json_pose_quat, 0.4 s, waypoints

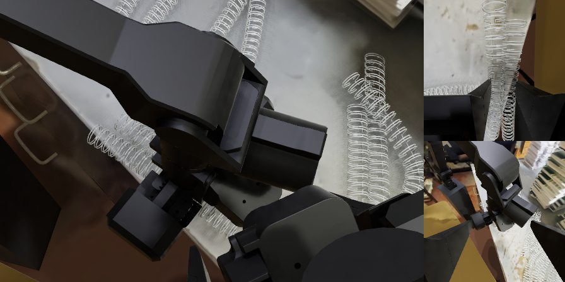R 138 -79 278, 30 70 -65, 92 -38 1, 86. L 177 31 40, -2 3 -100, -99 -11 2, 28. Camera 45 -119 714, 25 23 -94, 68 -74 0
{"right": {"position": [0.138, -0.079, 0.278], "rotation": [0.227, -0.754, -0.506, -0.351], "gripper": 0.086}, "left": {"position": [0.177, 0.031, 0.040], "rotation": [0.004, -0.744, 0.668, 0.019], "gripper": 0.028}}

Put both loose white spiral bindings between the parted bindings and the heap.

{"left": {"position": [0.177, 0.031, 0.051], "rotation": [0.003, -0.745, 0.667, 0.022], "gripper": 0.023}}
